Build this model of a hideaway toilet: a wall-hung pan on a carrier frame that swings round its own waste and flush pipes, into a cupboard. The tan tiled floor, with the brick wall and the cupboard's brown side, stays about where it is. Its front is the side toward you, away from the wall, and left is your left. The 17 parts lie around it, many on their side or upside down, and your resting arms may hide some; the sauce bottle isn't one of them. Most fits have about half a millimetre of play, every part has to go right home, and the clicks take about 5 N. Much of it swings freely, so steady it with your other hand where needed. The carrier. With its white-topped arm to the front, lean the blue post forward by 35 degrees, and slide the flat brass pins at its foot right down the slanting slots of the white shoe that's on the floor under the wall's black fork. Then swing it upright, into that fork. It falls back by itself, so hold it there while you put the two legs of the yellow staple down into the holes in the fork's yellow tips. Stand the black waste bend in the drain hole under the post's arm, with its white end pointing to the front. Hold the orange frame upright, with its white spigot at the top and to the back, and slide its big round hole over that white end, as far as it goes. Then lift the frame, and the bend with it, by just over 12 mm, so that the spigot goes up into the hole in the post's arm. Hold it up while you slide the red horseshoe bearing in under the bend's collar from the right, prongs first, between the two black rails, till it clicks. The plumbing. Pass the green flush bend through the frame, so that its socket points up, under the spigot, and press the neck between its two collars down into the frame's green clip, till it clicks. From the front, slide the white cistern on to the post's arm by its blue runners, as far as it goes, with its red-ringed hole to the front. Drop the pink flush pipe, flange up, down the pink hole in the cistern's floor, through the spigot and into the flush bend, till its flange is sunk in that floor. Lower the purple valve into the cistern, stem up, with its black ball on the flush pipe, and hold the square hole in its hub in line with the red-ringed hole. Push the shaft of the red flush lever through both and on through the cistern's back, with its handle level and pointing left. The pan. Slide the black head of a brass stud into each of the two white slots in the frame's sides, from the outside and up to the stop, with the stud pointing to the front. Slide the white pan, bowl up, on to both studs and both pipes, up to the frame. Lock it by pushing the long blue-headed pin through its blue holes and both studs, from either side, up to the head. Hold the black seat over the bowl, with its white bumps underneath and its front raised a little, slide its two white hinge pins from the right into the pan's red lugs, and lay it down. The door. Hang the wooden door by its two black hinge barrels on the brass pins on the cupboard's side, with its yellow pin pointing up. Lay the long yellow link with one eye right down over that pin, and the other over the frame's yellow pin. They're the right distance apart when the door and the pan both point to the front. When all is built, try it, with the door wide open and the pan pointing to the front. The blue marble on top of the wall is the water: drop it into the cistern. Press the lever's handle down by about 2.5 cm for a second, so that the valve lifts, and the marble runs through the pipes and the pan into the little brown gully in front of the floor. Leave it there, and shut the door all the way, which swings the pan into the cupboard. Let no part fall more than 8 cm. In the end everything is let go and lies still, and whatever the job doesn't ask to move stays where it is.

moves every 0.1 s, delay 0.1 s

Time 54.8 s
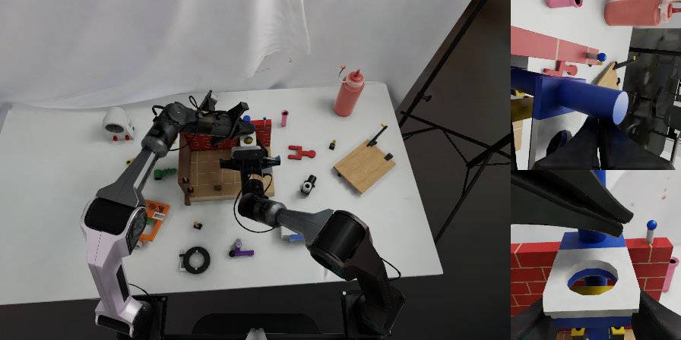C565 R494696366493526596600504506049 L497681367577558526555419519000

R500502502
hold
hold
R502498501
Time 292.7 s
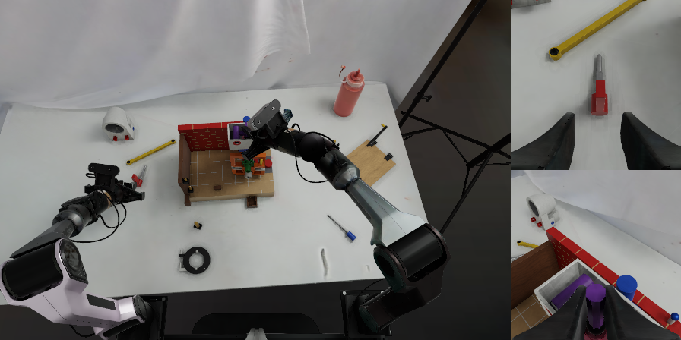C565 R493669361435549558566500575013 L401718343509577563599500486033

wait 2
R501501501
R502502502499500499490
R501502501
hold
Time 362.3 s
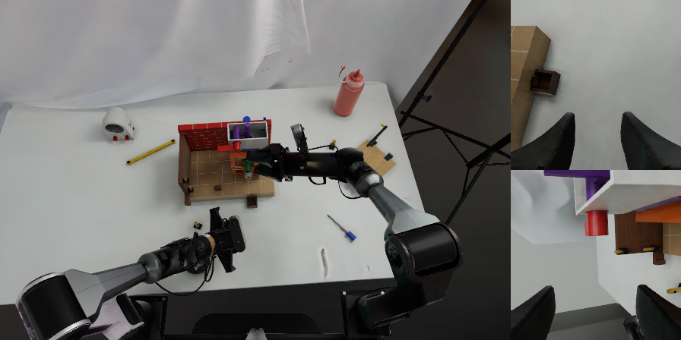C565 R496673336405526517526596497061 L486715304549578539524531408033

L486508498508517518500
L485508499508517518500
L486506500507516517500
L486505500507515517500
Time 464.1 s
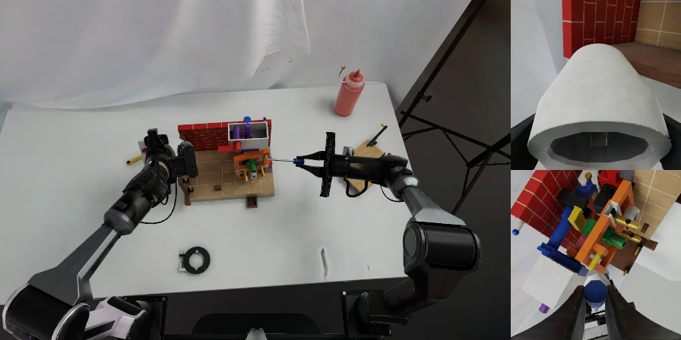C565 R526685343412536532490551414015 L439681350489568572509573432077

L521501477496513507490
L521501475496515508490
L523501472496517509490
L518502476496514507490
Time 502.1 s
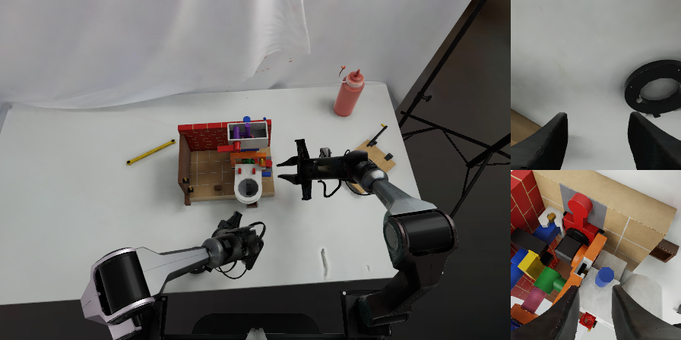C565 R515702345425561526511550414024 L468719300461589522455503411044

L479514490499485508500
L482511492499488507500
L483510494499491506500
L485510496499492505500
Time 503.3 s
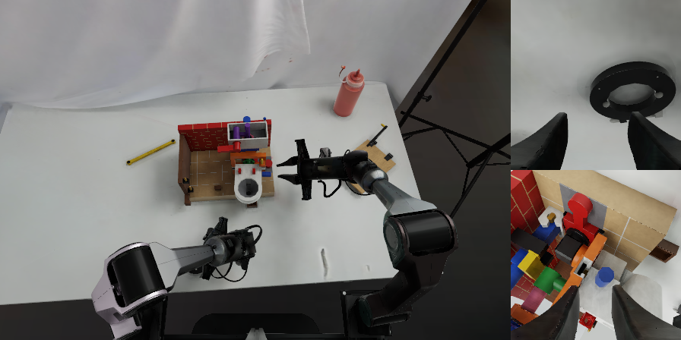C565 R515702345425561526511550414024 L460725295449585513474499403044

L496505500
L496504500
L497503500
L498502500
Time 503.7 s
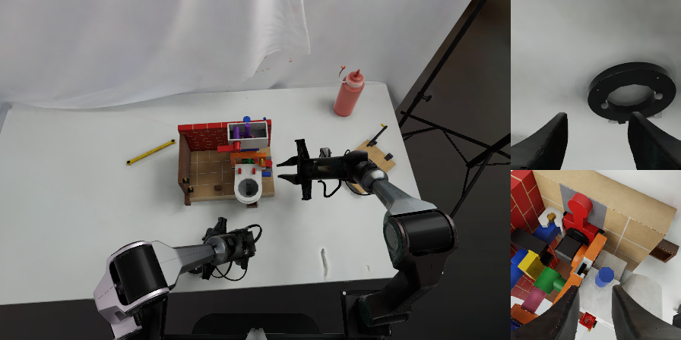C565 R515702345425561526511550414024 L459726295448585512476498403044

hold
hold
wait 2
L497506500501499500500
L495511501
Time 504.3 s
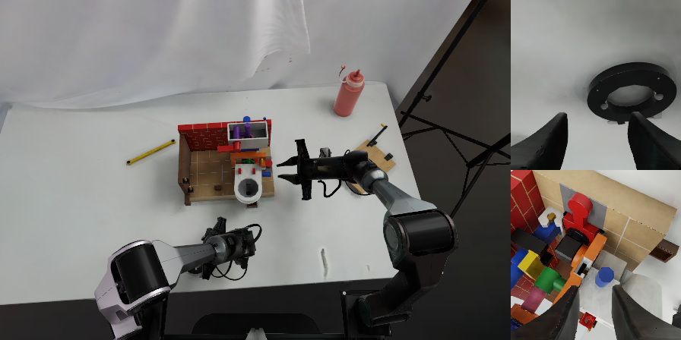C565 R515702345425561526511550414024 L459726295447584511477498403044

L495512501501499500500
L495511502
L496509503
L496507503
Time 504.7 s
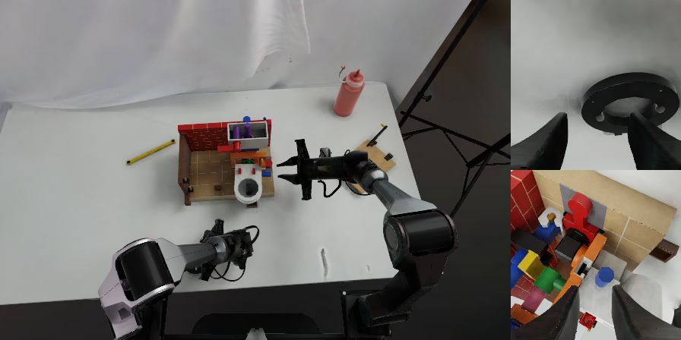C565 R515702345425561526511550414024 L457730295447584510479498402044

L496506503
L495507504
L495507504
L496505503
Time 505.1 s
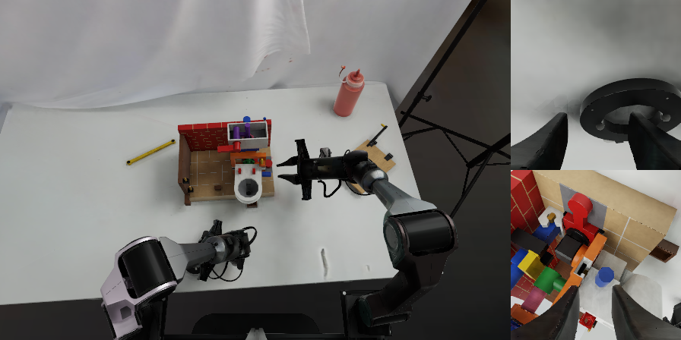C565 R515702345425561526511550414024 L455732295447584510479498402044

L498502503
L499500503
L500500503501501501460
L500500502501501501460
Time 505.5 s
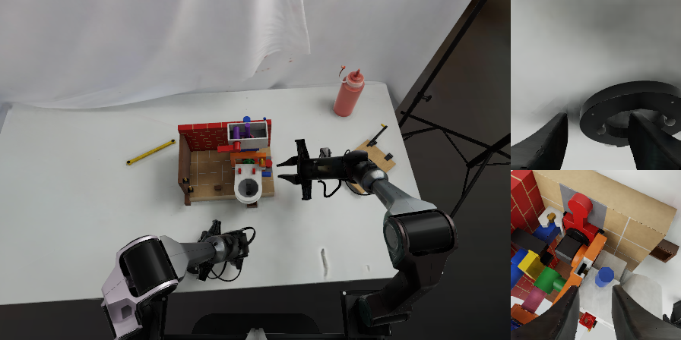C565 R515702345425561526511550414024 L455733295447584510479498402036

L500500502501501500471
L501499502501501500482
L500499501500501500482
L500499501500501500482
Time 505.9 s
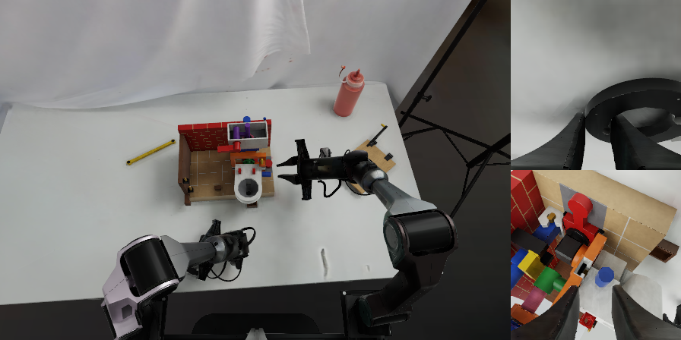C565 R515702345425561526511550414024 L454733295447584510479499402018

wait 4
L500492500
L500484500
L500478500
L499474499
L501481499
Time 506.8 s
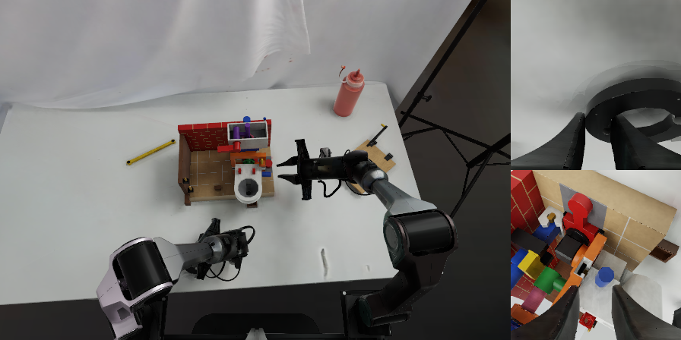C565 R515702345425561526511550414024 L454728296447584512477499403018

L501489499
L502495499
L502496499
L502496499
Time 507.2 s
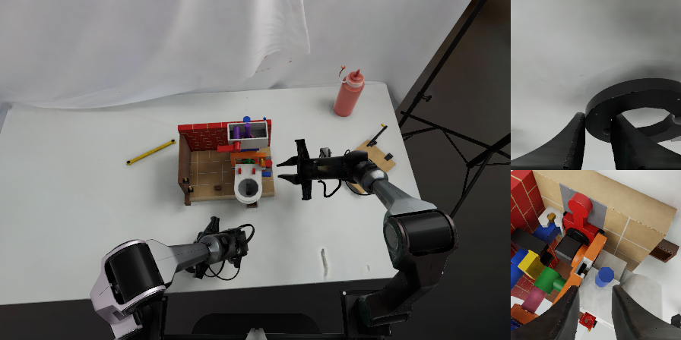C565 R515702345425561526511550414024 L454726296447584512477499403018

L502496499
L502497499
hold
hold
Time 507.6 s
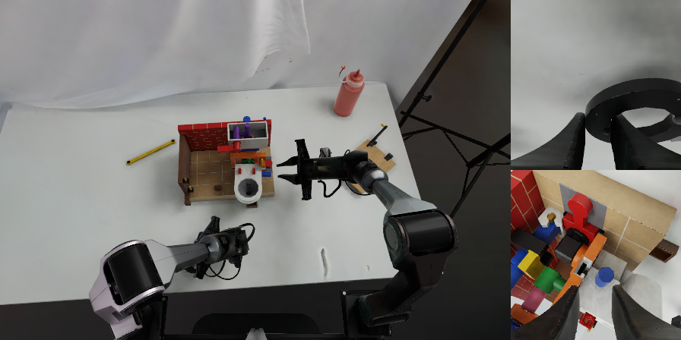C565 R515702345425561526511550414024 L454726296447584511478499403018

hold
hold
R497493491499499499509 L510500504502502493490
R494487482499497497509 L520499509504504486490
R492480472499497495505 L528498512505506482490
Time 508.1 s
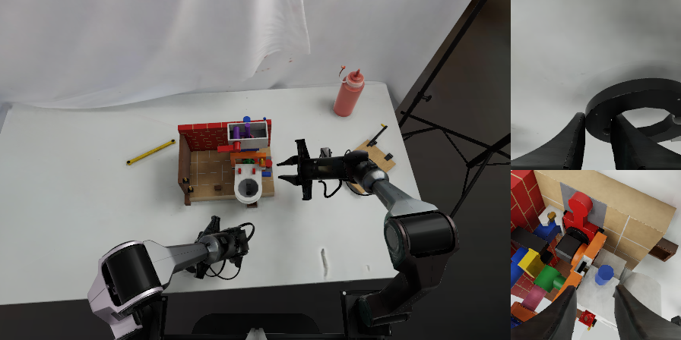C565 R515701344425561526511550414031 L456725296450586512477501403018

R491477466499496494500 L529497512506506481490
R493481470499497495500 L523498509505505485490
R497482470500499494500 L520497508504505486490
R499482467500499493500 L519496508504505487490
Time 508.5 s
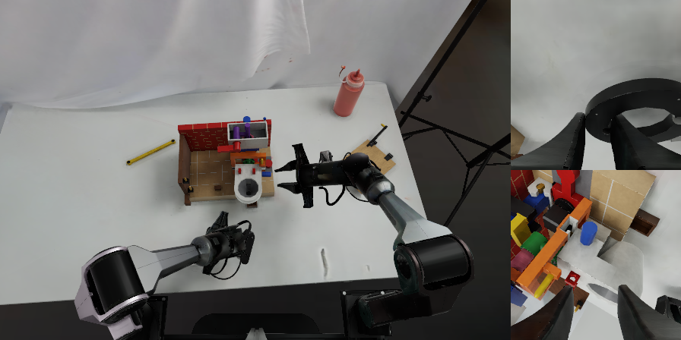C565 R514693334428565523517549415033 L465723300468593520473511404018

R500480465500500493500 L520495509505505486490
R503479465502501493500 L522493509505505486490
R506480464503503493500 L523491509505506485490
R508481466503503492500 L522490509506506486490
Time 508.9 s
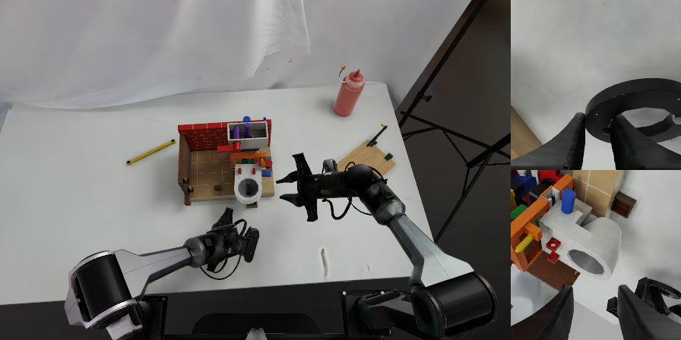C565 R514685322433570524521549416033 L472721302483595526471520406018

R511481467504505493500 L524487509507507484490
R515481468506506494500 L527485509507507483490
R512486475505505495500 L523487508506506486490
R512488480505506497500 L524484508506506485490
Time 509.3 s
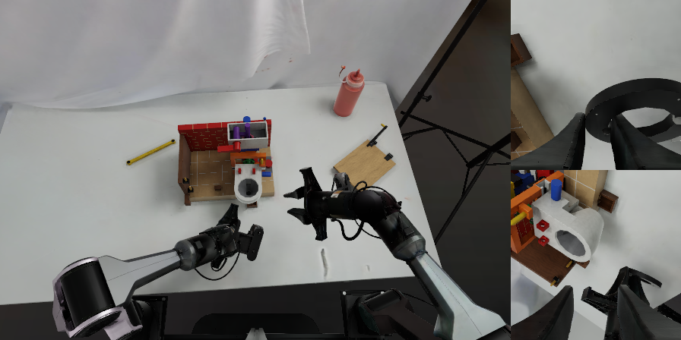C565 R518678311440573531522552418033 L479716305500595532470531410018

R513488482506506497500 L527480508508507483490
R510492487506507498500 L530475509509508480490
R506498493507507499500 L532473509509508478490
R502500499505505500500 L532472510509508478490
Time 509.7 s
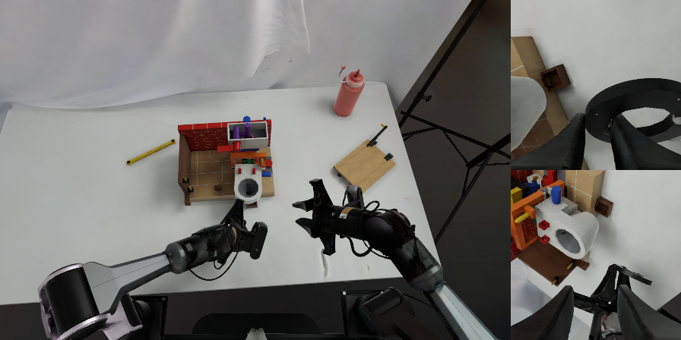C565 R522675304444574539518556419033 L487709308520590539471543415018

R500499503504503501500 L532473510509508478490
R499498503 L532473511509508477490
R498498503 L531474511509507477490
R498498503 L529472510509507476490
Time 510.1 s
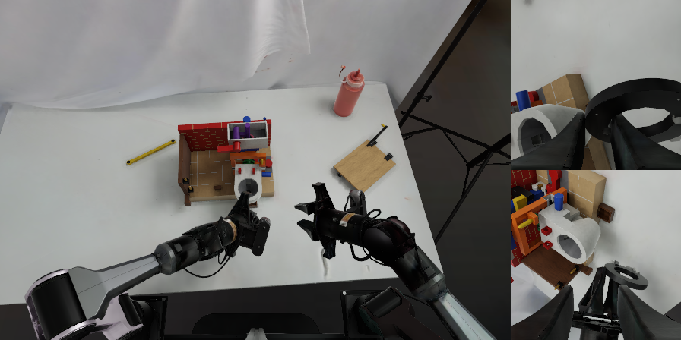C565 R523675304446573542516558420033 L497700312543579545476558422018

R498498503 L528471509508506476490
R498498502 L526469509508507476490
L525468508508507476490
L522467506507507475490
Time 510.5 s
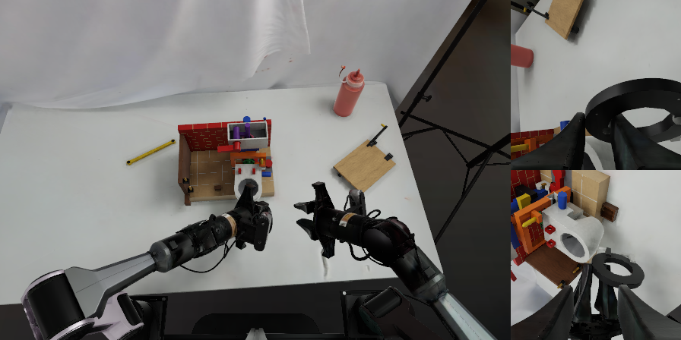C565 R523675304445572543515560421033 L505692315562562548486569429018

L521467503507508475490
L519469502506508476490
L516472501505507477490
L512482500503505483490
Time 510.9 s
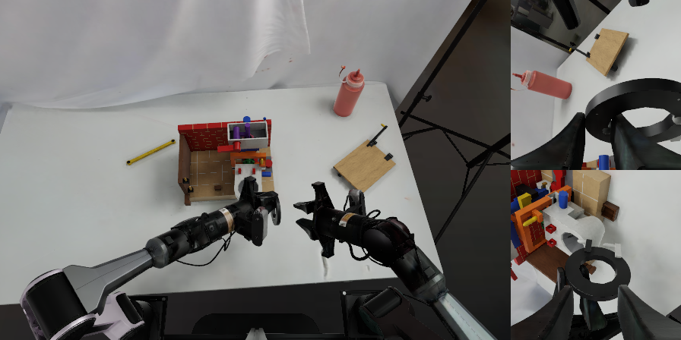C565 R522675304445571544515560421033 L511681318578539548500577436018

L509486500503505485490
L508488501502505485490
L507488501502504485490
L506491500501504488490
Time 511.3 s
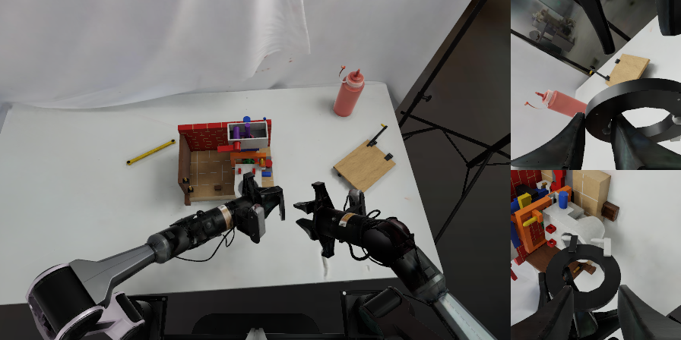C565 R522675304445571544515560421033 L514676319586525545509579440018

L504492500501503489490
L502492501501503488490
L502491501501503487490
L501491501501503487490
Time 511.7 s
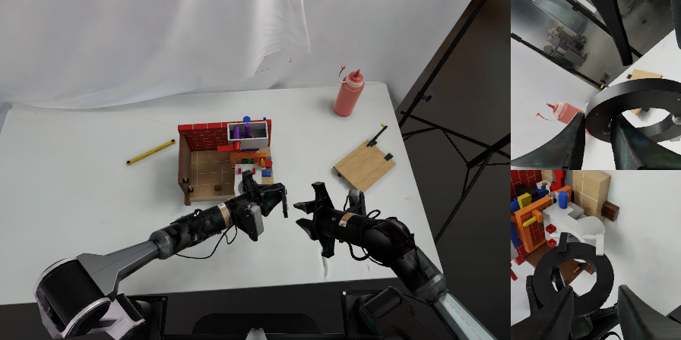C565 R522675304445571544515560421033 L515673320589514543516579441018

L501493500501503490490
L500496499500502493490
L501498498500502496490
L501500498499501497490
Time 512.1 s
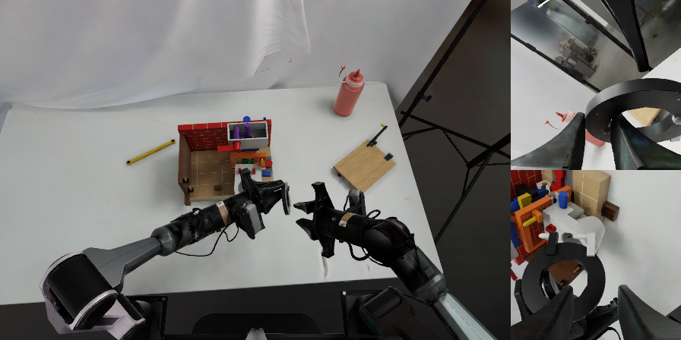C565 R522675304445571544515560421033 L515671320590506542522579442018

L501501498499501497490
L501501498499501497490
hold
hold
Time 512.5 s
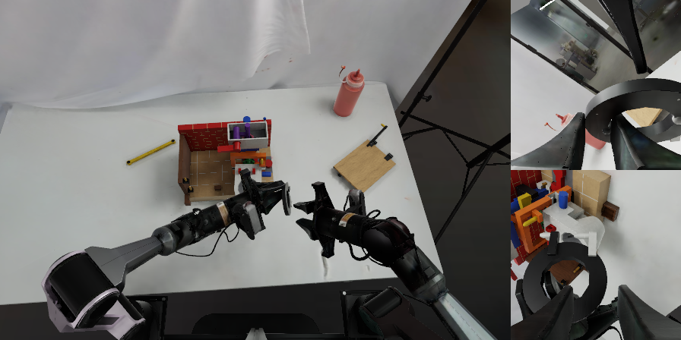C565 R522675304445571544515560421033 L515671320591505541523578442018

hold
hold
hold
R497506504498500500500
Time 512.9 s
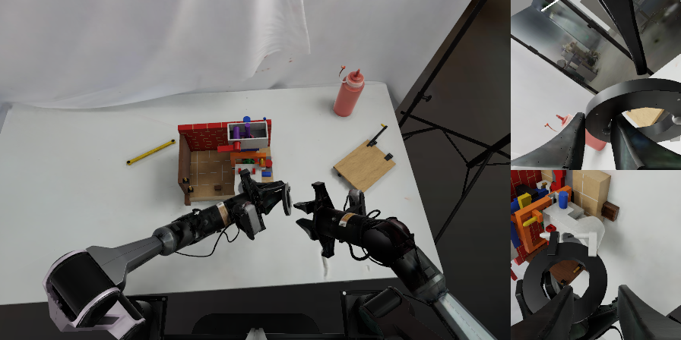C565 R522675304445571544515560421033 L515671320591504541523578442018

R495511506
R495512507498501500500
R494511507
R493509506
R493508505
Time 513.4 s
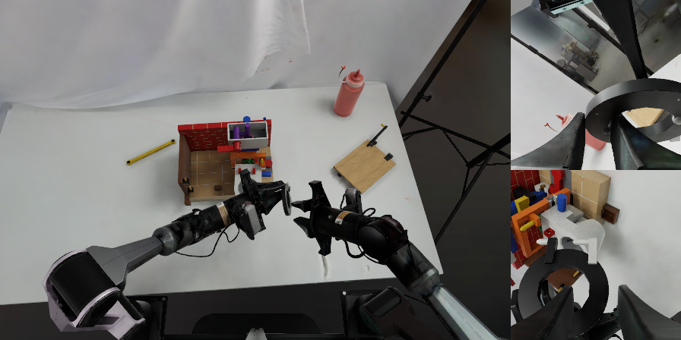C565 R521677306446572544515559421033 L515671320591504541523578442018

R493508504
R494509504
R494509504
R495507503
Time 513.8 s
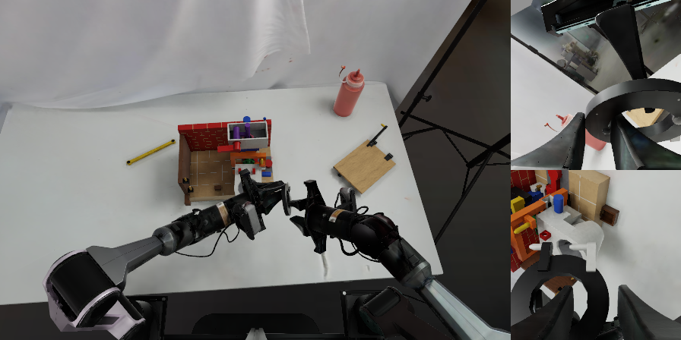C565 R519680308446573543515559420033 L515671320591504541523578442018

R496504502
R498503501
R498502500499500501467
R499502500499500501467
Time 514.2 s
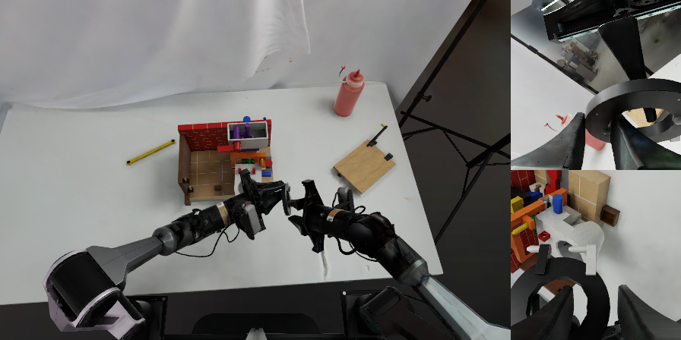C565 R519681308446572543515559420019 L515671320591504542523578442018

R499502500499500500481
R499501501499500500484
R499500501499500500484
R499500501499500500484
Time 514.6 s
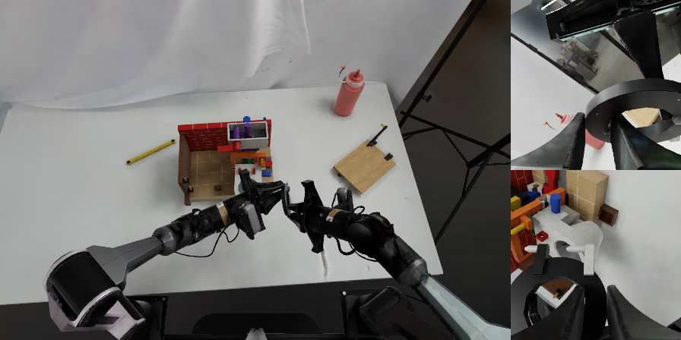C565 R518682308446573543515558420017 L515672320591504542523577441018

L500498500
L500498500
L500498500
L501498499
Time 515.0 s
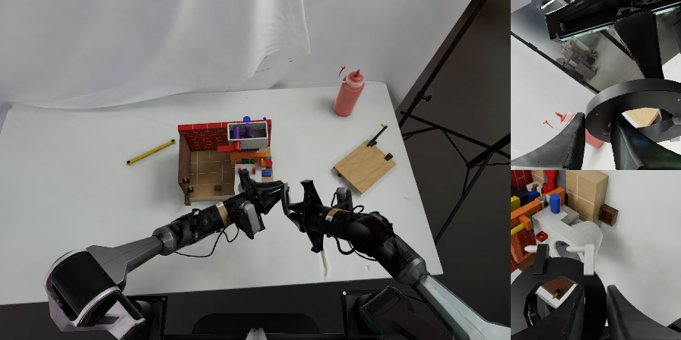C565 R518682308446573542515558420017 L515672320591504542524577441018

L501498499
L501498499
L501498499
L501498499
L501498499
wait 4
L501499499501501500514
L500499499501501500513
L500499499501501500510
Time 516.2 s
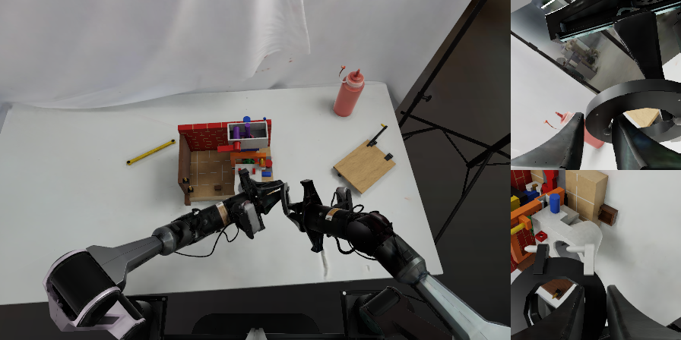C565 R518682308446573542515557419017 L515672320591504542524578442025

hold
R501499502
R501499502 L499502501
R501499502 L499502501
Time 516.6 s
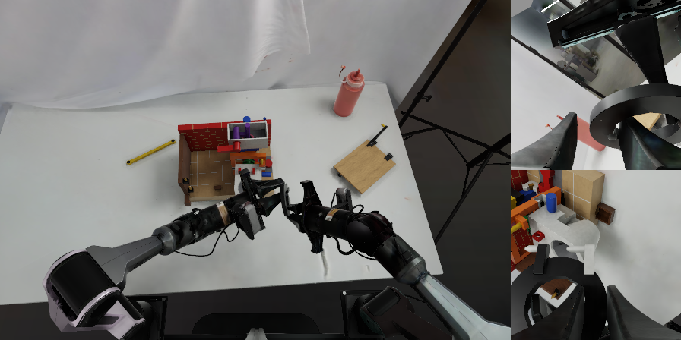C565 R518682308446573541515556419017 L515671320591504541523578442030

R501499502 L499502501
L491501498
L485501495
L483502493
L488502495
L489502496
